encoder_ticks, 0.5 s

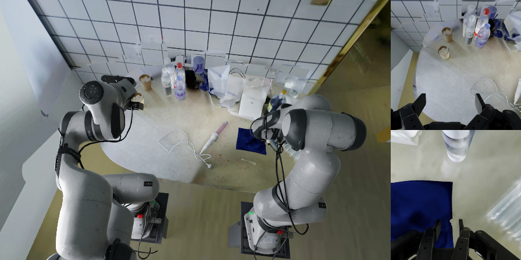R joints 3 15 -6 -150 7 164 -6, 425 -338 14, -1 0 -100, -8 -100 0, 38. L joints 9 -65 4 -164 -1 127 11, 342 365 385, 47 2 -88, 1 -100 -2, 89. Camera -188 41 1216, 48 3 -88, 10 -99 2
2079,2222,1980,347,2123,3914,1983,38,2150,1312,2089,184,2036,3489,2169,89

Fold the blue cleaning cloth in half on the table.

2077,2221,1982,345,2125,3916,1980,0,2150,1312,2089,184,2036,3489,2169,89
